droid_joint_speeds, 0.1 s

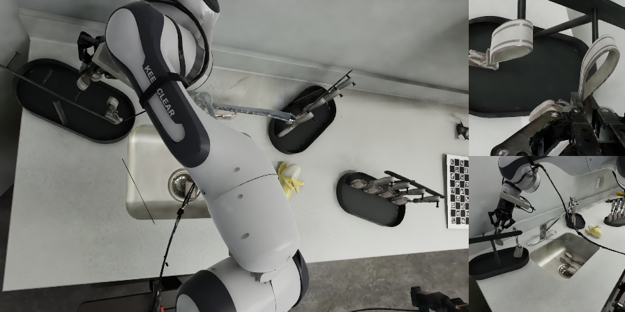R joints -2 57 22 -54 19 108 19, 747 274 311, -11 59 -80, 31 79 53, 9. Camera 441 204 1018, 15 -36 -92, -4 -93 36

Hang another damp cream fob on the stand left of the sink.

[-0.02, -0.11, 0.01, -0.24, 0.03, 0.13, -0.03, 1.00]
